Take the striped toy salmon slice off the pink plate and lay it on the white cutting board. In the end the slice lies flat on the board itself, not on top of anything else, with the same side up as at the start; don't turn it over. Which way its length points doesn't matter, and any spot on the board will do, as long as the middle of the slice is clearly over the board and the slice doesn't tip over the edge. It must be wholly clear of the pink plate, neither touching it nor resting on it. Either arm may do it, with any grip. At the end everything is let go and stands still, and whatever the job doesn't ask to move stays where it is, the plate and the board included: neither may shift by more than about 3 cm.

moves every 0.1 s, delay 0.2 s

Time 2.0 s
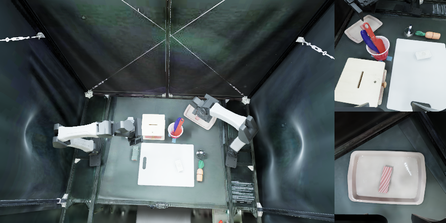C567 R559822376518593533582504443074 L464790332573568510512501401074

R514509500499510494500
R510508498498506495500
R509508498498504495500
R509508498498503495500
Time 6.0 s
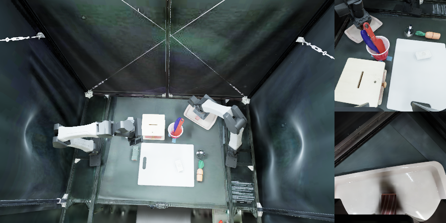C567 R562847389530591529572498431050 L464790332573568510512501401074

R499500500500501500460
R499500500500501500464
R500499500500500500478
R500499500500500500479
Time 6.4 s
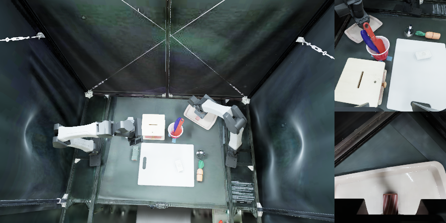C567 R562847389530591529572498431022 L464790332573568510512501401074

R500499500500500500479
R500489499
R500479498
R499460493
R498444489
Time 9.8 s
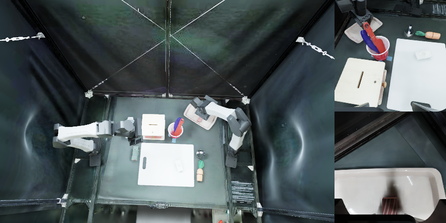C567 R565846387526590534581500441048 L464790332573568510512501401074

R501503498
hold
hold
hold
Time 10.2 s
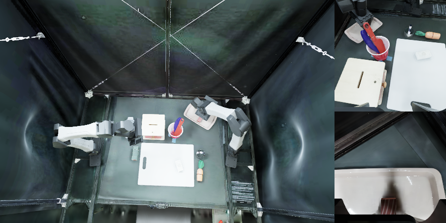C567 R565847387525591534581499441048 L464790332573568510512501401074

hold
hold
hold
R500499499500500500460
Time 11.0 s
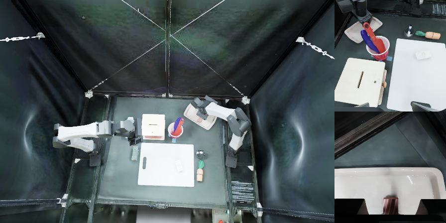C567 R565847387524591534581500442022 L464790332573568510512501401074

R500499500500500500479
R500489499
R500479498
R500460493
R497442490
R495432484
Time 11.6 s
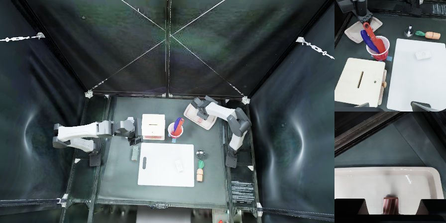C567 R566846385526591532581497442021 L464790332573568510512501401074

R496431477
R500455478
R505477484498502498490
R507492491498503497490
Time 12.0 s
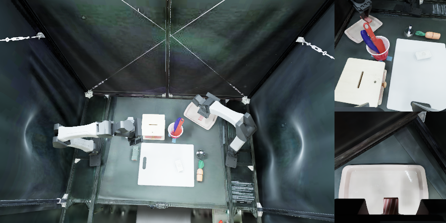C567 R563827382522591536582502443021 L464790332573568510512501401074

R504496495499502498490
R500495499
R499495501
R498495502
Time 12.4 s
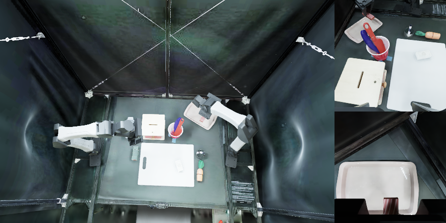C567 R565824379525591533582499443021 L464790332573568510512501401074

R498496503
R498497502
R499499502
hold
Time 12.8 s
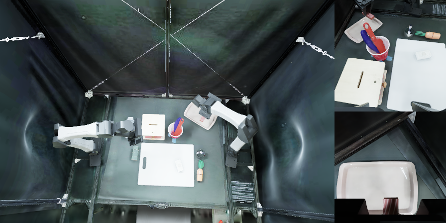C567 R565824379525591533581499441021 L464790332573568510512501401074

hold
hold
R493499488
R486499475
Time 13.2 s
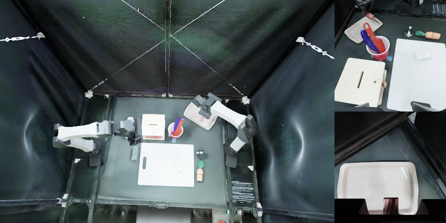C567 R565823379525591533581499441021 L464790332573568510512501401074

R481500463
R482500459
R485500459499504500490
R493500470499505500490
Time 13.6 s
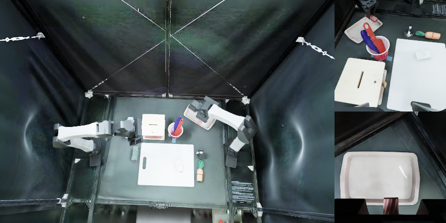C567 R559823372524591535583500445021 L464790332573568510512501401074

R493500469499505500490
R490501467499505500490
R486501461499504500490
R488501469499504500490
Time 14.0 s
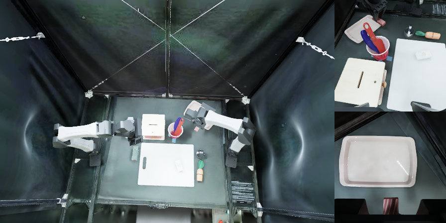C567 R554823361524591535583500444021 L464790332573568510512501401074

R488503470499503500490
R487506468498502499490
R484507462497500498490
R487506468497500499490
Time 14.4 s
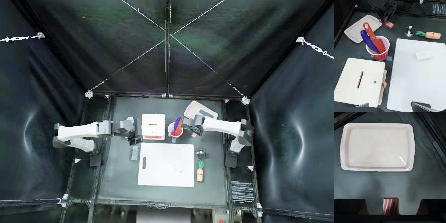C567 R549822350523590537583502445021 L464790332573568510512501401074

R487507469497498499490
R487507467497496499490
R482508462498493498490
R485508468497494499490
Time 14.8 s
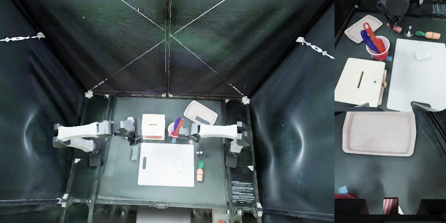C567 R544823340521590538586502449021 L464790332573568510512501401074

R487515470497494499490
R488521471497494499490
R485527467498492498490
R487524473498494499490
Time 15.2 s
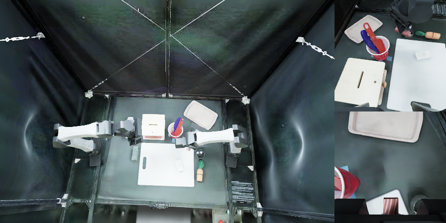C567 R539824329517590540591502458021 L464790332573568510512501401074

R489528481497494500490
R492529488497495501490
R495533491497495499490
R498534492498494497490
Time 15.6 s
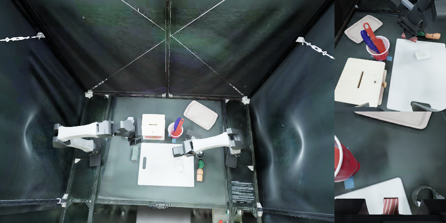C567 R535830321513590542594501466021 L464790332573568510512501401074

R499528492498494497490
R500524494498495498490
R502521497498497498490
R504521498498498498490
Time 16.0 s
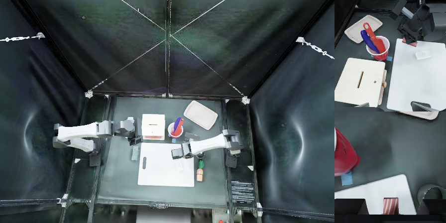C567 R533837320512590542595502470021 L464790332573568510512501401074

R505521498498498497490
R505520498498498497490
R505519498498498497490
R506520498498498496490
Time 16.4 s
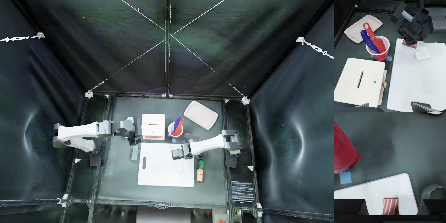C567 R533840319510590542596503471021 L464790332573568510512501401074

R506518498499499496490
R506515498499499496490
R507513498498499496490
R507511499498499496490
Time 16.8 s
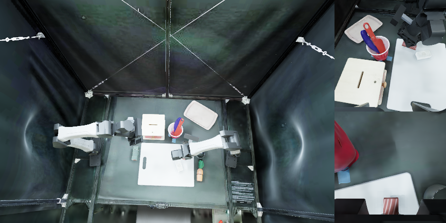C567 R532843319510590542596503471021 L464790332573568510512501401074

R508511499499499496490
R508510499499499496490
R507509499499499497490
R504506498
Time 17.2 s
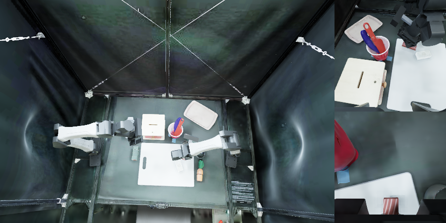C567 R533844319511590542596502471021 L464790332573568510512501401074

R502502498
R500501499
R500500499499500500523
R500499499499500500523
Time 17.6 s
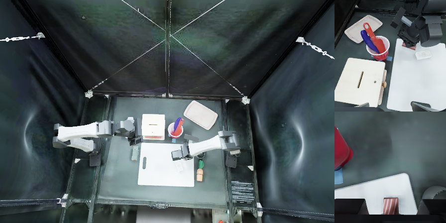C567 R534846319512590541596500472021 L464790332573568510512501401074

R499492497500500500522
R498485494
R496470488
R492456482
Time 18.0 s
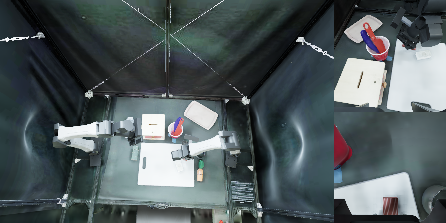C567 R534846319512591541596499472045 L464790332573568510512501401074

R492447479
R495444480499500500500
R503461489
R508477496500502497500
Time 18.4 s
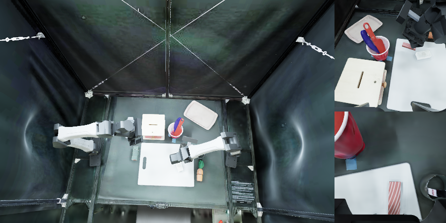C567 R530834312509591540597501476044 L464790332573568510512501401074

R511491501500503496500
R507493502500503498500
R502493501
R500494501
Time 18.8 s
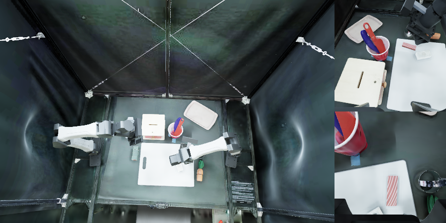C567 R531828310511591540597498476044 L464790332573568510512501401074

R499494501
R498495500
R497495500
R498496500
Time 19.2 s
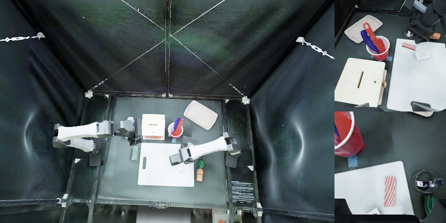C567 R532828310513591540597497475044 L464790332573568510512501401074

R499497500
R499498500
R500498500
hold
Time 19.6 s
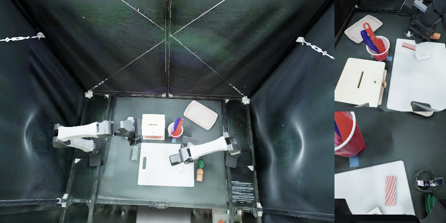C567 R531827310512591539597498475044 L464790332573568510512501401074

hold
hold
hold
hold
hold
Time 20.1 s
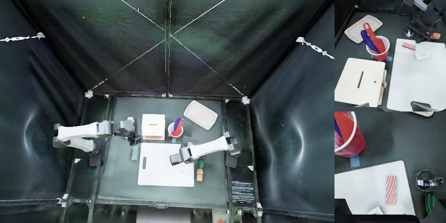C567 R531826310511591539597499475044 L464790332573568510512501401074

hold
hold
hold
hold
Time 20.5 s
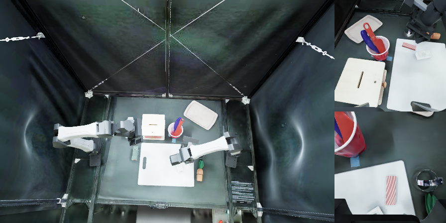C567 R531826310511591539597499475044 L464790332573568510512501401074

hold
hold
hold
hold
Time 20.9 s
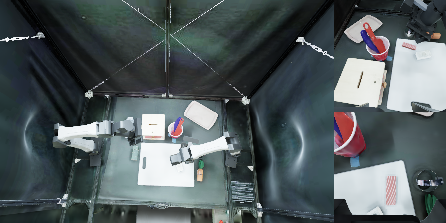C567 R531826310511591539597499475044 L464790332573568510512501401074

hold
hold
hold
hold
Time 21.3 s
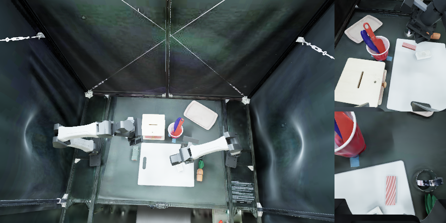C567 R531826310511591539597499475044 L464790332573568510512501401074

done
